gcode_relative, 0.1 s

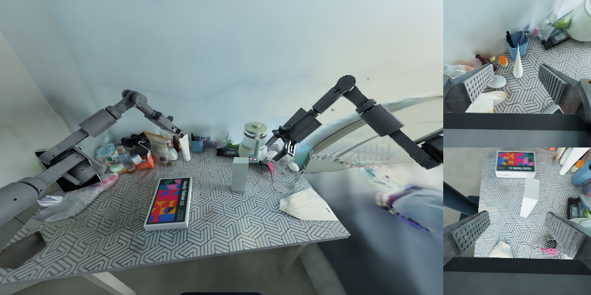R 541 -200 275, -3 57 -82, 100 7 2, 81. L 796 251 211, 49 -31 -82, -54 -84 0, 70. Base. Camera 55 0 650, 81 0 -58, 0 -100 0

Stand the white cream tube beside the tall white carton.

T2 G91 G1 X0.7 Y-1.6 Z-2.5 A0.4 B-0.3 C-2.1 S67.1
